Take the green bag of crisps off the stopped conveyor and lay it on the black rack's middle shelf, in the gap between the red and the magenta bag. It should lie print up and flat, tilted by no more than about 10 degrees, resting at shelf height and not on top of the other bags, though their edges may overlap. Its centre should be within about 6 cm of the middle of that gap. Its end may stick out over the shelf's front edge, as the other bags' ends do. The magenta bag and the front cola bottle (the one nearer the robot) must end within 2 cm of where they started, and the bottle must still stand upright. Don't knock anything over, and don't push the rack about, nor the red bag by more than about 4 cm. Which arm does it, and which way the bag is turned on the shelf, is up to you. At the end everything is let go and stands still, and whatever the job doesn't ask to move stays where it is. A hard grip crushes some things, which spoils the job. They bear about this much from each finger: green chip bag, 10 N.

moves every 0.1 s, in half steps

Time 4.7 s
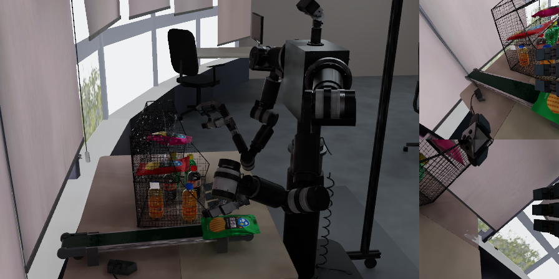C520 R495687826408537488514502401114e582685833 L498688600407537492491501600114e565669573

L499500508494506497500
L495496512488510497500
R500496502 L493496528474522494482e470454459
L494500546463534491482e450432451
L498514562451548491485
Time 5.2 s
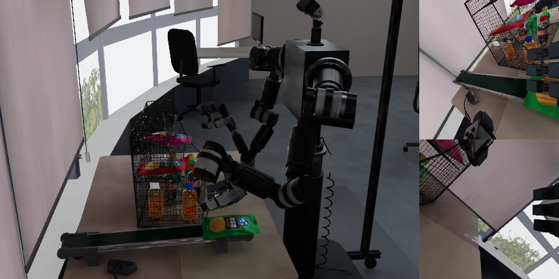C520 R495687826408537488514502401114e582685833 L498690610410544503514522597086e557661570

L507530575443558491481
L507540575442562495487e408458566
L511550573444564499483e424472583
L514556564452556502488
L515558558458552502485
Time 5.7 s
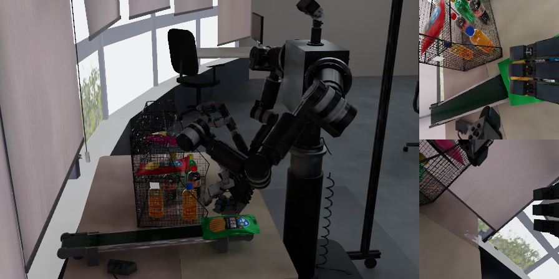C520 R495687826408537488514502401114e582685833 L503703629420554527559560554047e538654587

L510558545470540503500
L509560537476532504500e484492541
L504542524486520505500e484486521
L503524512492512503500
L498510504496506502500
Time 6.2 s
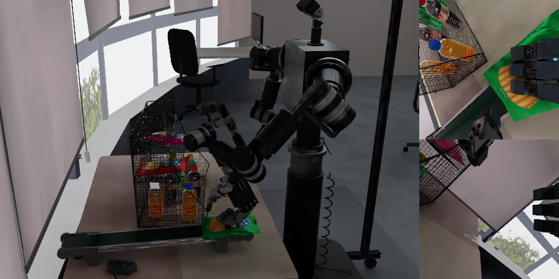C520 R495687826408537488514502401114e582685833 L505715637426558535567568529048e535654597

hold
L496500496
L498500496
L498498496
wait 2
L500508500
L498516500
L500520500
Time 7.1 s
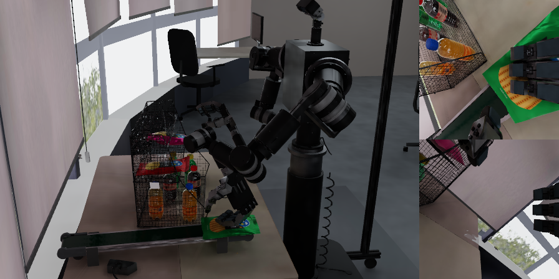C520 R495687826408537488514502401114e582685833 L504717637426557535567569529048e535654597

L500520500500498500500
L500512500e495490493
Le493488493
hold
hold
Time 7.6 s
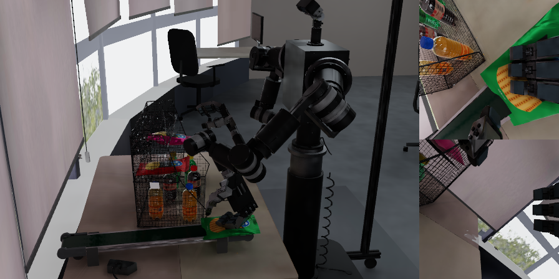C520 R495687826408537488514502401114e582685833 L505719637426557534566569529048e535653597

hold
L508500499
L516500499
L522500500500492498500
L524500500500484498500
L518500502500486500500
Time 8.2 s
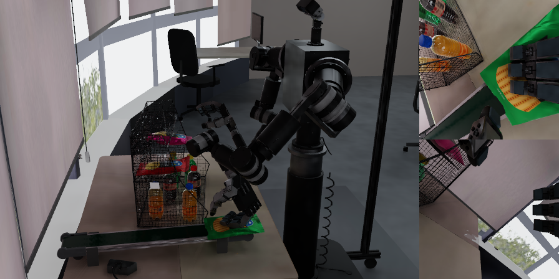C520 R495687826408537488514502401114e582685833 L509719637423558529564569534048e536655596

L510502501500488500500e497492492
L504502500500494500500e493488491
hold
hold
hold
L504490500
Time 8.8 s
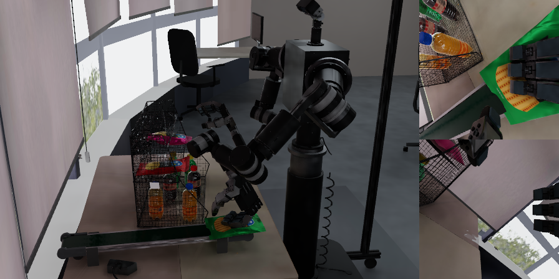C520 R495687826408537488514502401114e582685833 L510719637422558526563569537048e536654595

L508480501
L533476493500508500500
L555478487500514500500
L576488485498524500500
L588494486498532502500e513496465
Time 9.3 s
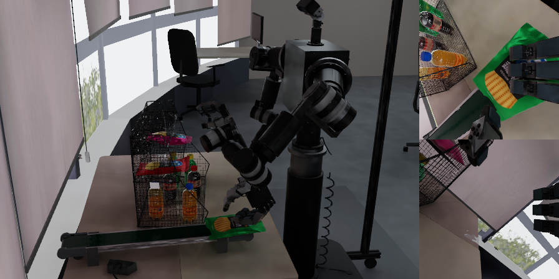C520 R495687826408537488514502401114e582685833 L520714635425557534566569530048e538655590

L597496493495538510500e512500477
L605498498493544515500
L604504504494546520500
L602506509494544526500
L579514509495536530500e520534548
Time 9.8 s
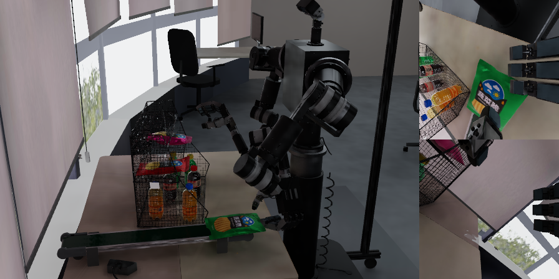C520 R495687826408537488514502401114e582685833 L550715634434548558557582498048e545662592

L563524510497530530500e518528550
L539520508498520520500
L524510506499512512500
L510504503499504506500
L504502502e491496509
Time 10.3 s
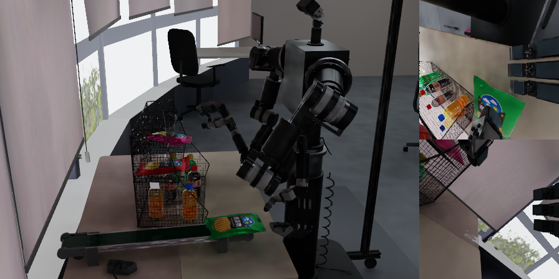C520 R495687826408537488514502401114e582685833 L558718635437540567545589490048e549667599

Le489494507
hold
hold
hold
L500510500502504504500
L500520500503508508500
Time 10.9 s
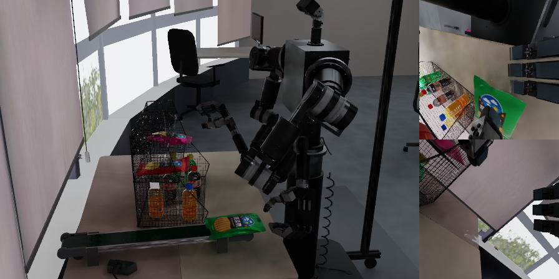C520 R495687826408537488514502401114e582685833 L557719635437537568542590490048e547665600

L490536501503506506500
L480548500504504504500e483484486
L462542495502502504495e476474482
L448532495502500502495
L454520498502500500492
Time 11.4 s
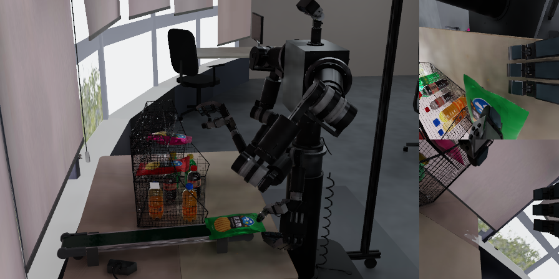C520 R495687826408537488514502401114e582685833 L550730635438534571540591490038e543661595

L464512497500500500492
L476514496500500504492
L484514497501500506492
L490506499503500506492
L492498497503500506492
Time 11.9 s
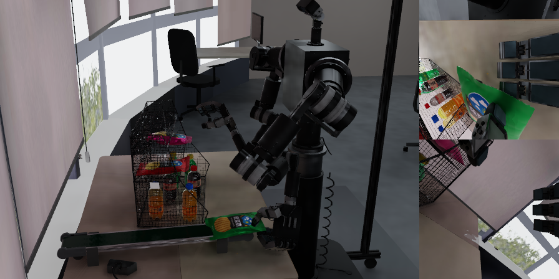C520 R495687826408537488514502401114e582685833 L544732634437531571536593492016e542659593

L496494498503500506495
L498492500503500506492
L500494502502502504496
L500498500500500502495
hold
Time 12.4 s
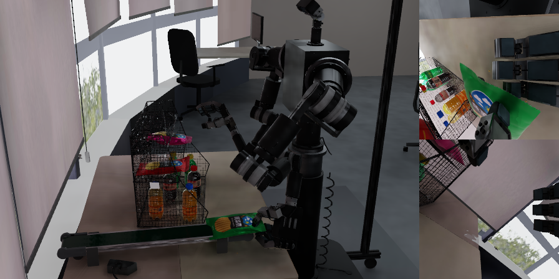C520 R495687826408537488514502401114e582685833 L543731634436527572532594493002e542660593

hold
L500494500502500502496
L502488500
L502476502505502507500
L502466502507502511500
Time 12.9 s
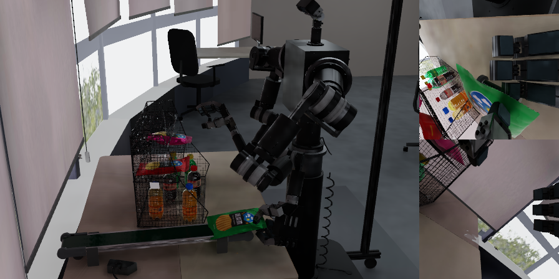C520 R495687826408537488514502401114e582685833 L544727634435522573528596496000e542660593

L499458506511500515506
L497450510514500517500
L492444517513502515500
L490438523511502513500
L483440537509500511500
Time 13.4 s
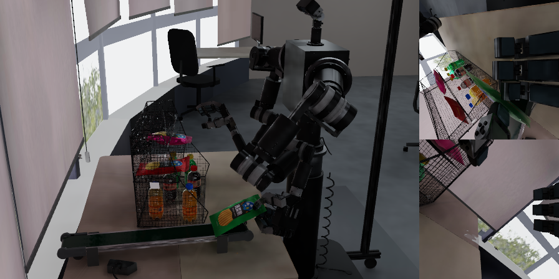C520 R495687826408537488514502401114e582685833 L542713639434506575516599506000e542660596

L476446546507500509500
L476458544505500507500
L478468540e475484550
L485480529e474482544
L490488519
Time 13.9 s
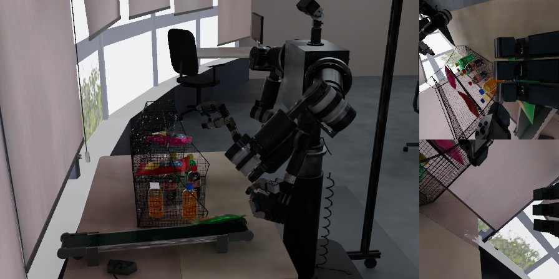C520 R495687826408537488514502401114e582685833 L537703648433500575511599510000e537658606

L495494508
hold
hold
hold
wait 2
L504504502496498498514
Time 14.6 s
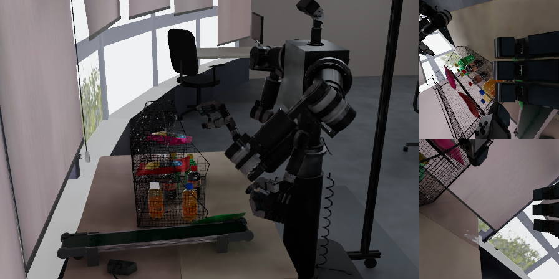C520 R495687826408537488514502401114e582685833 L537703649433501574512599509005e537658608

L506510503490498495512
L511520507479494490500
L517526510469490487500e506506565
L525524516461488482510e510504583
L528520519458488478509
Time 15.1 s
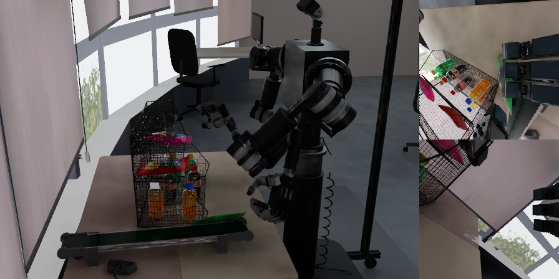C520 R495687826408537488514502401114e582685833 L540708651429524567521597488020e539660620

L520522520458486480510
L512524519458486480508
L504524518460488480520e501472578
L502522522462490478517e497462580
L496522524464490479505
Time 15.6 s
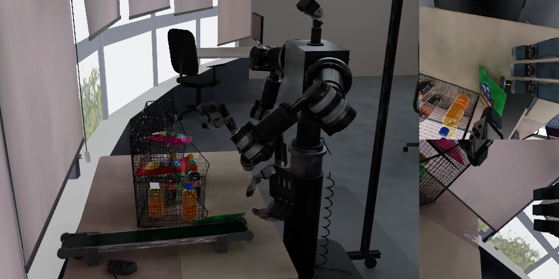C520 R495687826408537488514502401114e582685833 L543715657433563540545577454049e544656642

L494524518466490479500
L495522516472492481500
L493520513475494484500
L493514509483496488500e521476552
L495508506491498493500
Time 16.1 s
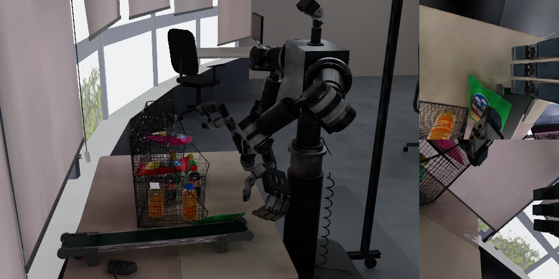C520 R495687826408537488514502401114e582685833 L542721660443580520558556442049e549651657

L500504504496498496500
hold
hold
hold
L496506498496506496500
L492512495495512493500
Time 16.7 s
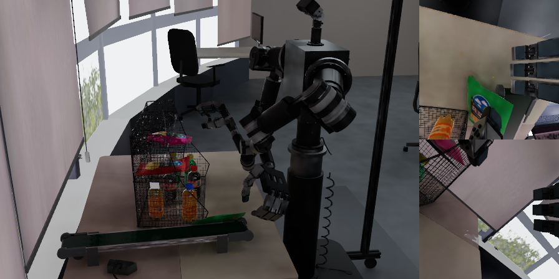C520 R495687826408537488514502401114e582685833 L541721660445581519559554440049e550650659

L479516488495514493495
L470522481495514491495
L462518478496508496492
L456516476498502500492
L463512483500500502495
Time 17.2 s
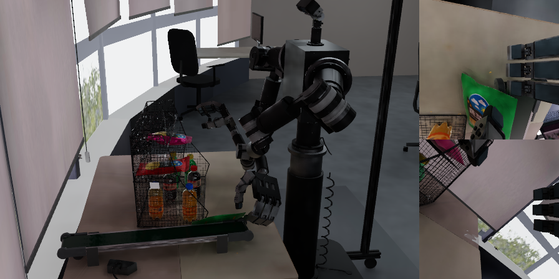C520 R495687826408537488514502401114e582685833 L533726656452585521556548433032e548650657

L471506485500500502492
L481506486502502502492
L487504487504504504492
L493504493506506505492
L494502501505508507492
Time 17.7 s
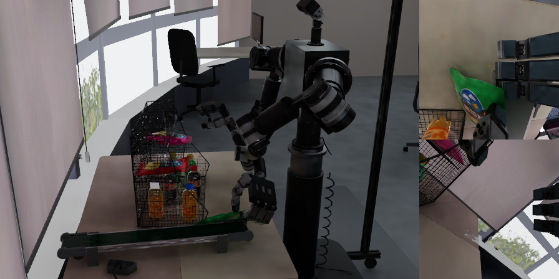C520 R495687826408537488514502401114e582685833 L529728653449582525552553432011e545651653

L496498504505508507495
L497496506503506506495
hold
L500500500500502500496e503508492
L500500500500500500495e501506492
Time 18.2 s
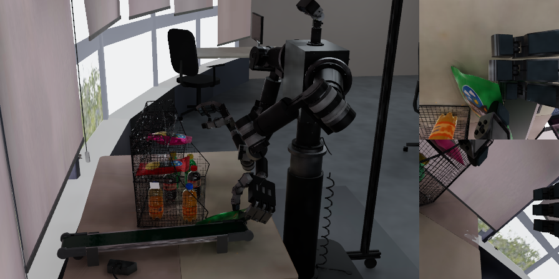C520 R495687826408537488514502401114e582685833 L527727654447580529547556432000e544651652

hold
hold
hold
hold
hold
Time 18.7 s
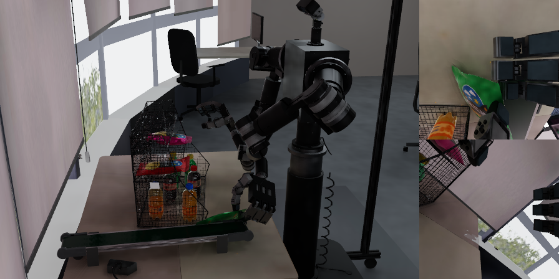C520 R495687826408537488514502401114e582685833 L527727654447580529547556432000e545651652

hold
hold
L504500500
L510500501
L518500500500502500500
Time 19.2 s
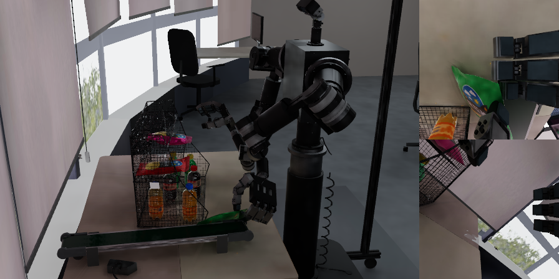C520 R495687826408537488514502401114e582685833 L528727654447580529547556432000e545652652

L524500500500504500500
L526502500
L526502498500504498500
L526500496
L525500494500504500500
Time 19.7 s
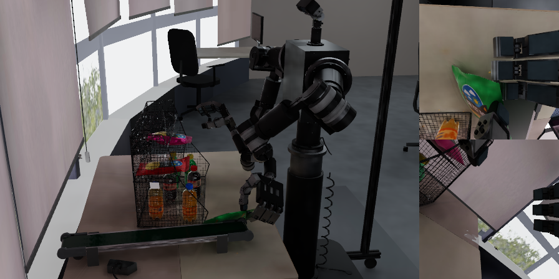C520 R495687826408537488514502401114e582685833 L536727654448580531545556430000e547655650

L519500494
L514500495500504500500
L506500497
hold
hold
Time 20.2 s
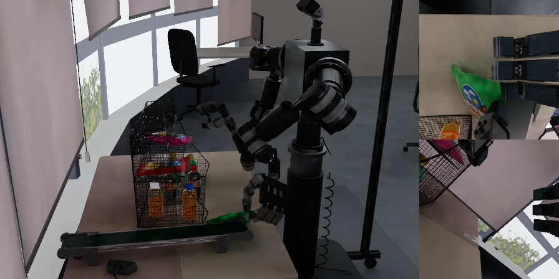C520 R495687826408537488514502401114e582685833 L538727653449580532543556429000e547656649

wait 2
L500504496500496500512
L503508494500494500512
L504506496500492500507
L506506499502488500500
L511500509502486502513
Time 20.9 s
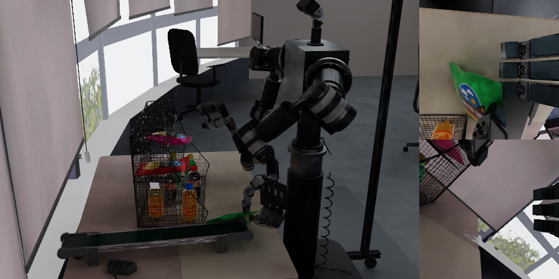C520 R495687826408537488514502401114e582685833 L539728652446579528548557433020e548656650

L514494519502484502512
L519492530504480502523
L521490534506476505519
L516490526506482503505
L512494517504490500500
